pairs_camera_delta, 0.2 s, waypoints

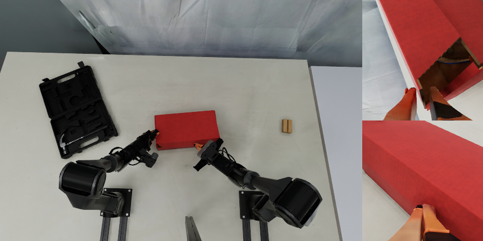R 69 111 895, -61 -36 71, 68 -70 22, 0. L -111 57 897, 59 -49 64, -38 53 75, 14. Camera 971, 0 -31 -95

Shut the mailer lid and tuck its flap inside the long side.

R: position x=-3 y=+2 z=-2 rotation rx=+0.0 ry=+0.7 rz=+1.2 | L: position x=-1 y=+3 z=+2 grip=-1
